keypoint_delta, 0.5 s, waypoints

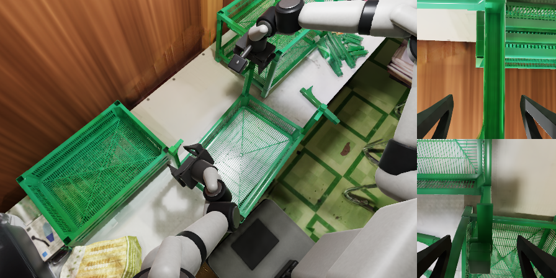R 139 658 545, 3 100 0, -78 2 63, 67. L -87 706 249, -68 49 55, -62 1 -78, 68. Camera 861, 0 92 40, 100 0 0

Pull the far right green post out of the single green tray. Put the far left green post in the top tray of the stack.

R498504499500502500492500504 L492506505498502496504503503
